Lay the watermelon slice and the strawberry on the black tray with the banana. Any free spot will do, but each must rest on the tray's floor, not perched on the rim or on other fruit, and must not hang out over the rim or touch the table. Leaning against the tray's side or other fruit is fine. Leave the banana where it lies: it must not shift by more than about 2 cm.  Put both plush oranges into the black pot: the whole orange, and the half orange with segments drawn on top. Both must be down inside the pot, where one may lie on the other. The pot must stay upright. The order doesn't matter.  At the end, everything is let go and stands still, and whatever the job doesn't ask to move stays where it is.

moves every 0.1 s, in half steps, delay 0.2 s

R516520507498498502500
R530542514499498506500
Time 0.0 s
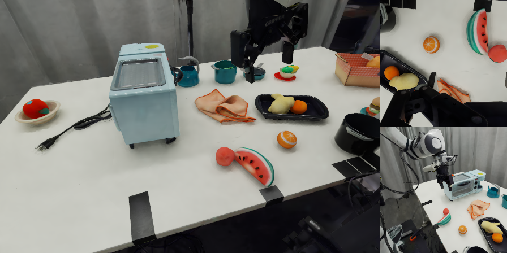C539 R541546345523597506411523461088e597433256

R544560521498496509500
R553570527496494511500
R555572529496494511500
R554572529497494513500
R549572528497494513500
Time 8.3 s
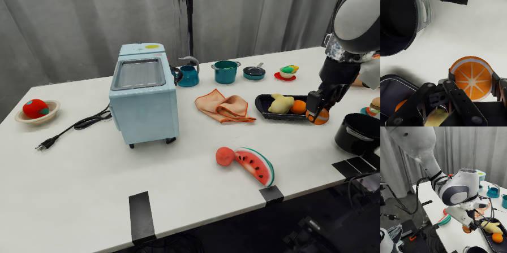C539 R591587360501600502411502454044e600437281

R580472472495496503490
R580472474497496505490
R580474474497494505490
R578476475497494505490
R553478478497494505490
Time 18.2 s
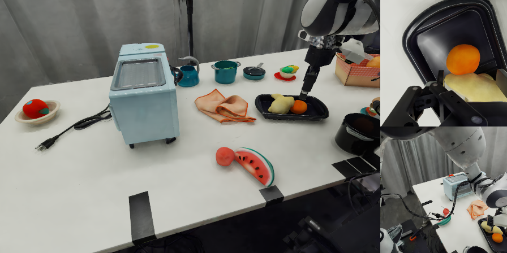C539 R601594403499600501448500414070e602454311

hold
hold
hold
hold
hold
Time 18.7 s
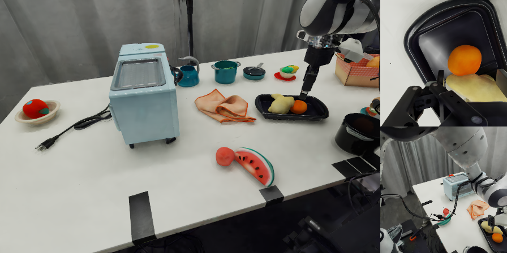C539 R601594404500600500449500414070e602455312

hold
hold
hold
hold
hold
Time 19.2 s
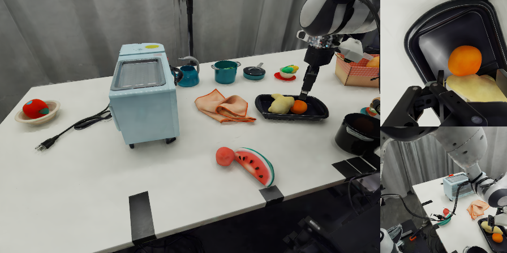C539 R602594404500600500448500415070e602455312

R502524498
R501546496
R501550496
R500556502
R500552508
R501546512
R501538514
R499532515506500501500
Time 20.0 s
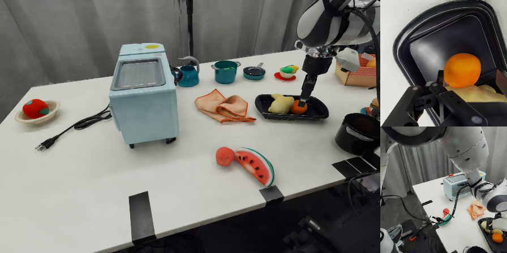C539 R602602401500600497448498415070e602458315

R499528515506500501500
R499526515
R499520515
R499520515
R499518515
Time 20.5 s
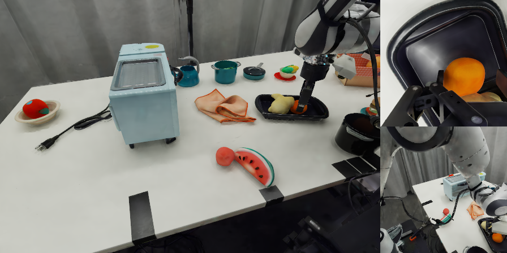C539 R602606401500600497448498415070e602461318

R499518515
R499518513
R499514513506500501460
R499512513506500501460
R499508513504500501460
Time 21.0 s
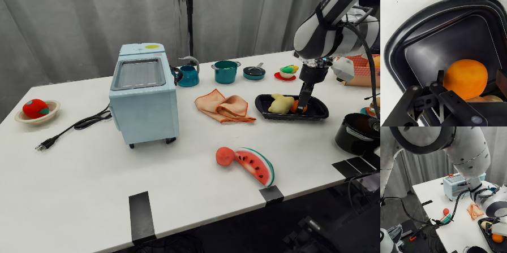C539 R602608402500600497448498415068e602462319

R499506513504500501460
R499506513504500501460
R498508511504500501460
R498508511504500501460
R499506506504500501460
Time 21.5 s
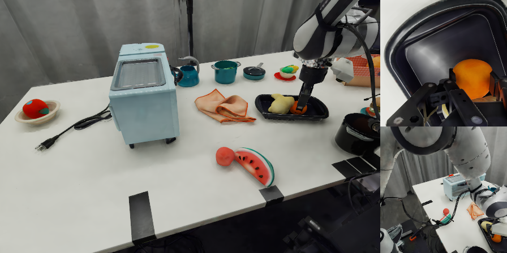C539 R602609402500600498448499415043e602462319

R499504504
hold
hold
hold
hold
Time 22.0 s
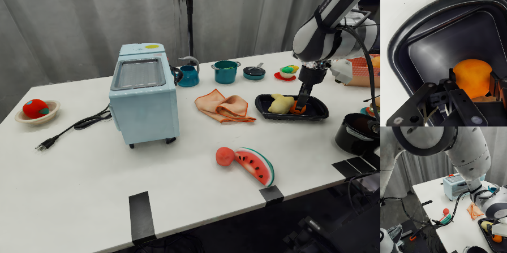C539 R602610403500600500448500415043e602463320

hold
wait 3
R500474498
R500448498
R499422496498504500490
R501398494498508500490
